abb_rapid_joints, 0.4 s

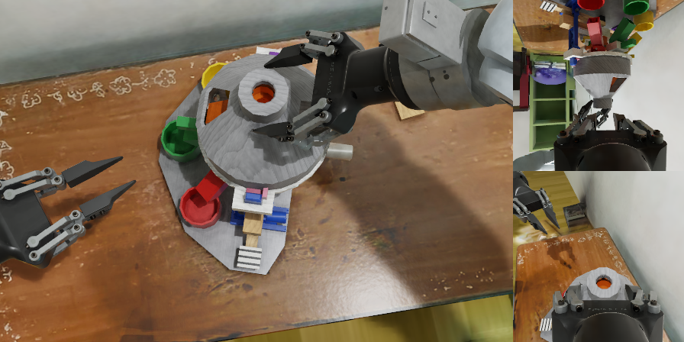R joints 48 50 -97 92 81 -16 -36, 529 -2 252, 12 69 -71, 99 -16 0, 71. L joints 28 -4 35 -113 109 17 -29, 445 145 265, 50 -85 -14, 86 51 0, 27. Camera 308 -7 864, 23 2 -97, 0 -100 -2
T_ROB_R: MoveAbsJ [48.4,50.2,-96.9,92.1,80.9,-15.6,-36.0], vmax, fine, tool0;
T_ROB_R: g_MoveTo 70.7;
T_ROB_L: MoveAbsJ [27.5,-3.6,35.3,-113.0,109.2,17.1,-29.0], vmax, fine, tool0;
T_ROB_L: g_MoveTo 27.1;

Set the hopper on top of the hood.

T_ROB_R: MoveAbsJ [53.5,44.7,-98.1,92.6,78.3,-16.6,-42.5], vmax, fine, tool0;
T_ROB_R: g_MoveTo 73.3;
T_ROB_L: g_MoveTo 28.1;
